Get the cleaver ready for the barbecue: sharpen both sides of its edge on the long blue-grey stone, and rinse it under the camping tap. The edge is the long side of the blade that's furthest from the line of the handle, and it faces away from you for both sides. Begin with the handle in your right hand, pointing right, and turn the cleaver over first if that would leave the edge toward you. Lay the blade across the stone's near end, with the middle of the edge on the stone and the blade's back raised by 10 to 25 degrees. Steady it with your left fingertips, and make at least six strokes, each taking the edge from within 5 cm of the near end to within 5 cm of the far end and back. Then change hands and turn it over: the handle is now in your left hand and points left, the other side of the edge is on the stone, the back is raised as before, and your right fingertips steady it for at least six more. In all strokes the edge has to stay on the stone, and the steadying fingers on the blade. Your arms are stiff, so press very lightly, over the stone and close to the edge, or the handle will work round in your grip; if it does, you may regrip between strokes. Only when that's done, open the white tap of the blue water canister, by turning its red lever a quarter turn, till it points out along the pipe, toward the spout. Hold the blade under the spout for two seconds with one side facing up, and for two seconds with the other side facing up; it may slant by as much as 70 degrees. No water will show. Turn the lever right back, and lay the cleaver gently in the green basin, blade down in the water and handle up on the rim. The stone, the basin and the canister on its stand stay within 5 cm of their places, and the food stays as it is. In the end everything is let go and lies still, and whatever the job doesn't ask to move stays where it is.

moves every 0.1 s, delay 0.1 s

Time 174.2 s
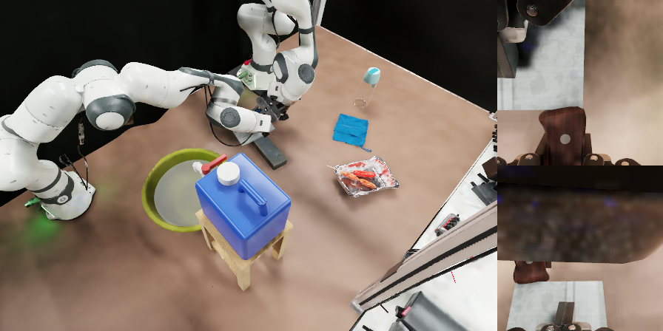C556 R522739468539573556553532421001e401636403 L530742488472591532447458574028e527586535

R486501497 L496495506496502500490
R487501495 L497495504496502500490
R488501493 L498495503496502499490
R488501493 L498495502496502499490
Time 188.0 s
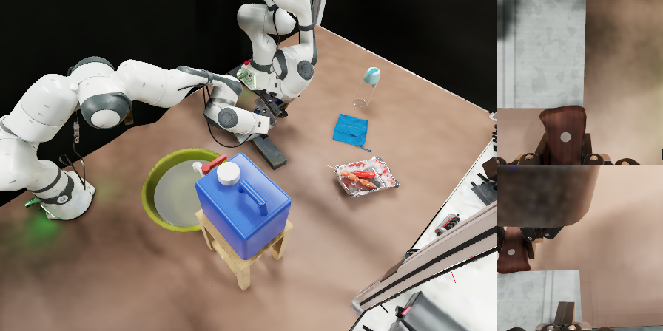C556 R520739465539574555552531420001e400633402 L529741490472591532447458574028e529585539

R498504503
R502504496
R502503494
R502503495
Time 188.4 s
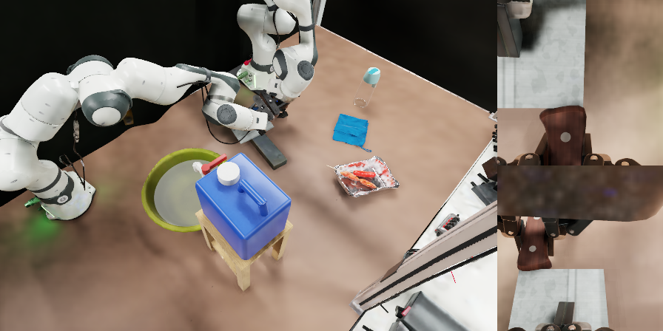C556 R519739469538574555553531421001e400633404 L529741490472591532447458574028e529585539

R502502496
R501502498
hold
hold
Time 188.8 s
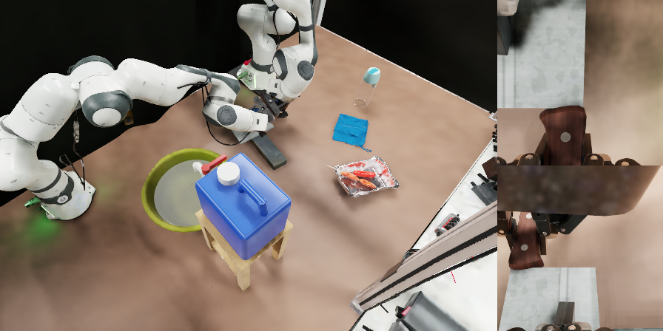C556 R519740467539574554552530420001e400634404 L529741490472591532447458574028e529585539

R499500502
hold
hold
hold
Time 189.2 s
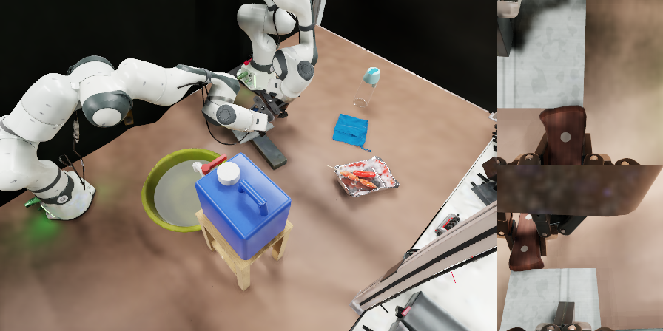C556 R519739468540574554552531420001e400634404 L529741490472591532447458574028e529585539

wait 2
R500502499 L499499498500501502490
R501503499 L500500497501502502490
R503504496 L503500493501502502490
R504505494 L505500489501502502490
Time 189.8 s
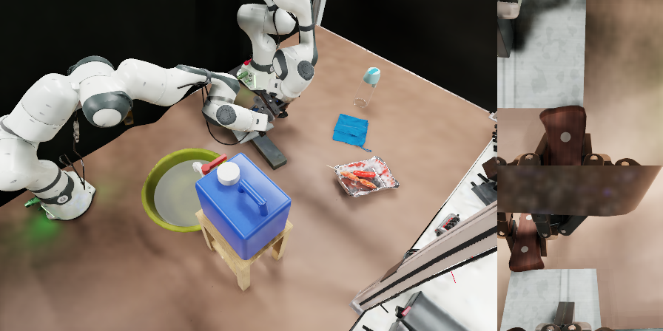C556 R519739468540574554551531420001e400634403 L529741489472591532448458574028e528585538

R507505489 L509499484
R509505485 L512499481
R512504482 L515500476
R513505480 L518500474
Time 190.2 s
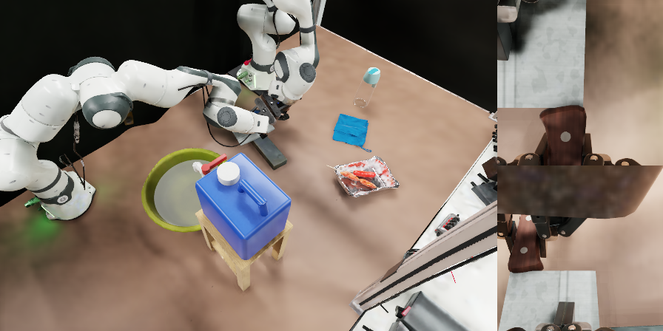C556 R521739464541574553550530419001e401634402 L531741486472591532449458575028e528586535

R514505480 L519500474
R515505480501497501500 L520501474
R516505480501497500500 L520501475
R516505480500497500500 L520501476
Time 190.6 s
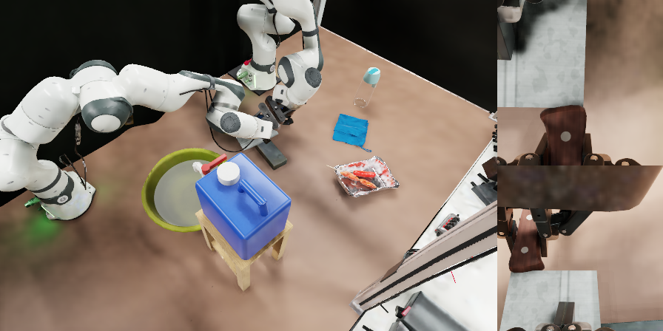C556 R525739457541574553549531419001e402634399 L535741478472591531450458576028e527588529

R516506480500497500500 L520501476
R516506481500496500500 L520501477
R517506481500496500500 L520502477
R517506480500497500500 L520502476
